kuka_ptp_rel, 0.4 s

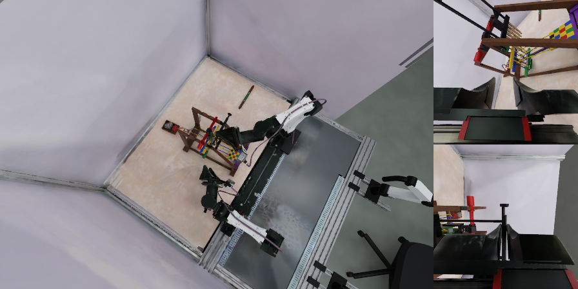R joints 63 77 70 6 19 -92, 279 38 415, 71 70 -1, 1 1 100, 11. L joints 1 43 23 11 65 65, 255 169 239, 44 -89 -7, -50 -19 -84, 42. Camera 128 300 1298, 15 -24 -96, -84 -54 1

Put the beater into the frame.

R: PTP_REL {A1 -1.70, A2 1.29, A3 -5.02, A4 6.78, A5 -1.25, A6 -0.34}
R: GRIP(0.0)
L: GRIP(42.0)
